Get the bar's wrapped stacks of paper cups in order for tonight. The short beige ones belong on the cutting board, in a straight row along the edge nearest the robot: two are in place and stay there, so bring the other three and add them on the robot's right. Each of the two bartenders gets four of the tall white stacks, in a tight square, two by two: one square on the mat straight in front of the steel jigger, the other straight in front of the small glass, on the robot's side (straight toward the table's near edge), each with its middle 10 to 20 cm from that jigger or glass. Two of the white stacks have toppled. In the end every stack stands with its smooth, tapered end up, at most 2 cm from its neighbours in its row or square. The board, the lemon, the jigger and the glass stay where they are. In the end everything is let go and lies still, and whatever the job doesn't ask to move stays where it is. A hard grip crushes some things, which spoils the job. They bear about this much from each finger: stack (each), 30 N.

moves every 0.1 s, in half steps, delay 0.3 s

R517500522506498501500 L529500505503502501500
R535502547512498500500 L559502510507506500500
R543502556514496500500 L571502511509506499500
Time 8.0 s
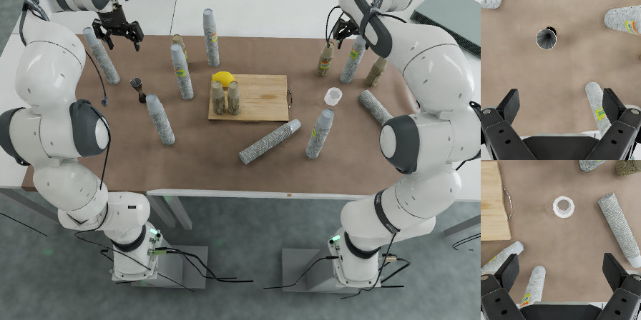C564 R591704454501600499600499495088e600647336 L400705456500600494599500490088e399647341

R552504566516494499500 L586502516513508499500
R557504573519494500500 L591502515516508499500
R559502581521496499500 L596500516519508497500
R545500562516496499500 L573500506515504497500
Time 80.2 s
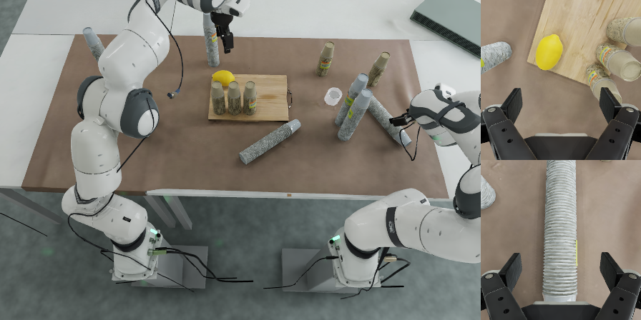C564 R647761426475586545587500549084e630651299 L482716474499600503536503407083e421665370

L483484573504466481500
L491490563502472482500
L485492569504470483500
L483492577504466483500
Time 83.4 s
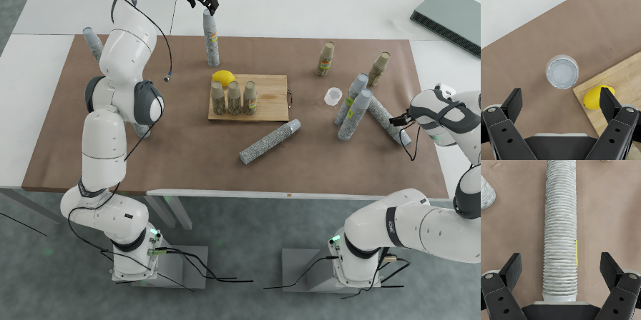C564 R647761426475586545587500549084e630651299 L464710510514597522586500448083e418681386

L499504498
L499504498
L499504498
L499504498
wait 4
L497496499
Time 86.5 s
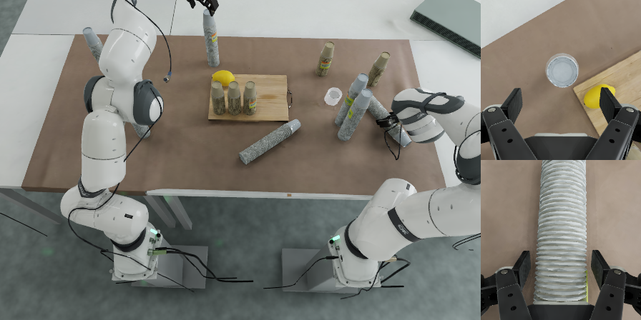C564 R642778435474586544586500551060e637652319 L464710510513597522586500448083e418680386

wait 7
R500486500
R500472500
R499446498
R501426497
R504440495
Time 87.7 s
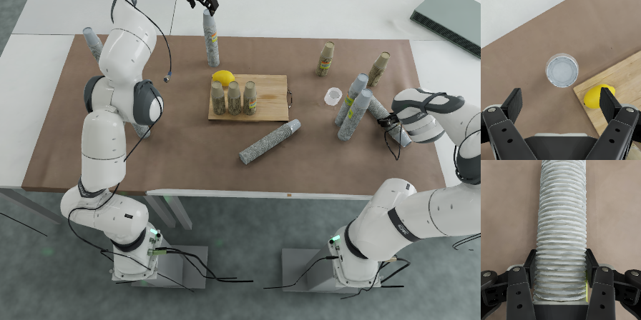C564 R642778435474586544586500551052e637652319 L464710510513597522586500448083e418680386

R507462493
R509482492
R505490492
R503492493
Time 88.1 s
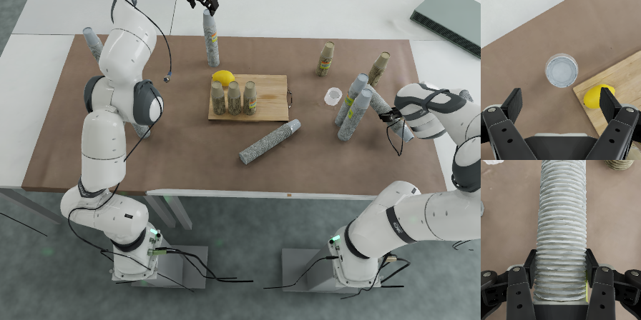C564 R641770435473585545586500551052e633650315 L464710510513597522586500448083e418680386

R504492495
R504492495
R504494495
R502494499
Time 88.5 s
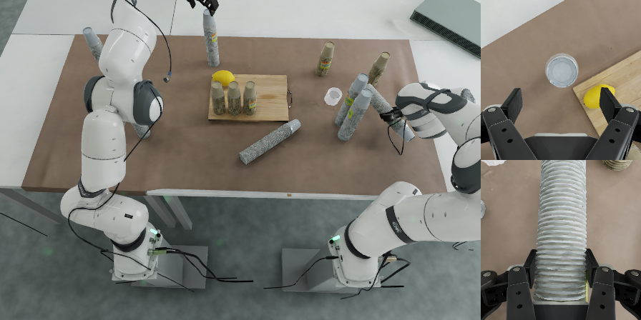C564 R641769435474585545586500551052e632650314 L464710510513597522586500448083e418680386

R500496500
R497496502
R497496502
R497496502
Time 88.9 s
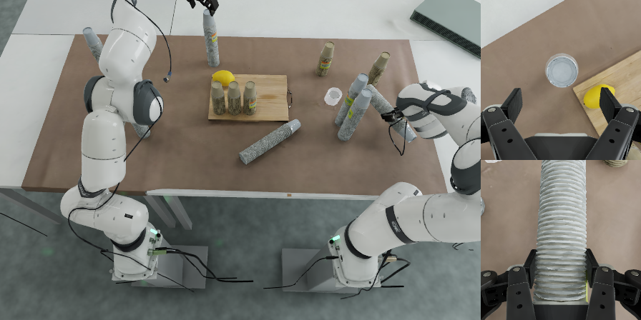C564 R642769434474586544586500550052e632650313 L464710510513597522586500448083e418680386

R497498502
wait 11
R488468522492494495500
R479438545482490490500
R469408566471488481500
R468396573462486470500
R467408571453486461500
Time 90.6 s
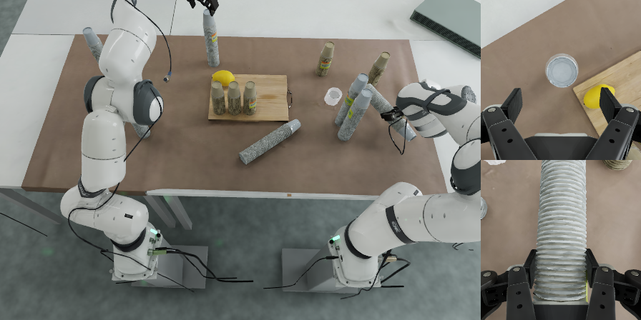C564 R641767436473587542585501552052e631649314 L464710510513597522586500448083e418680386

R463422569448486457500
R452436566448488453500
R444440567447488451500
R425444565450488452500
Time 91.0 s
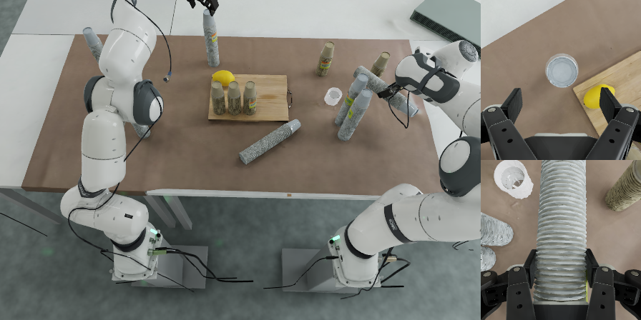C564 R632746445476593529580502560052e624647317 L464710510513597522586500448083e418680386

R411444565452486452500
R399448558454486451500
R390454552453486449500
R396472538455486453500
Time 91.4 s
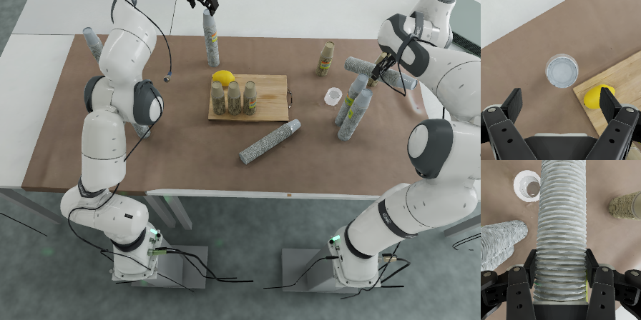C564 R621730452491599506576502565052e611646330 L464710510514597522586500448083e418680386

R404488531458488453500
R425508527464490459500
R428522513464488459500
R427528502462486456500
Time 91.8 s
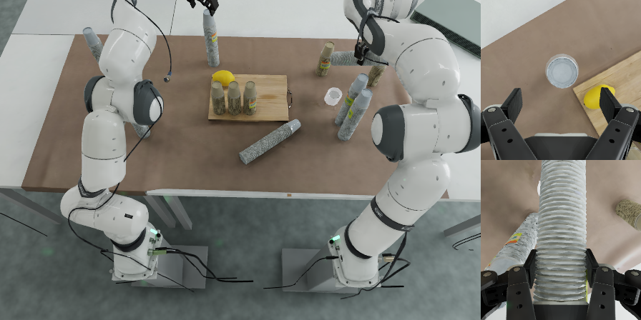C564 R605717456510599488571502570052e597650345 L464710510514597522586500448083e418680386

R431544482461484454500
R435558473460484452500
R450580459459482451500
R462594448459484451500
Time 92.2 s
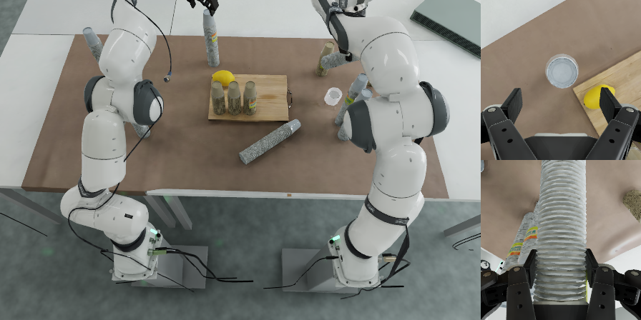C564 R594712455528593474568500574052e585656355 L464710510514597522586500448083e418680386

R478586462467488464500
R489596457469488467500
R500602448469488467500
R503604441471488469500
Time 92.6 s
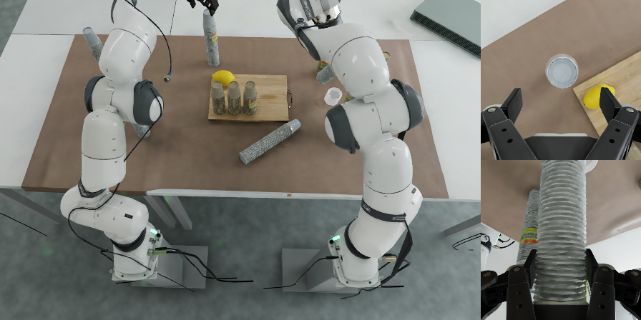C564 R587716448548580464562498579052e576661358 L464710510514597522586500448083e418680386

R503614434471488469500
R502614437473488470500
R505612442475490473500
R506594458480492480500
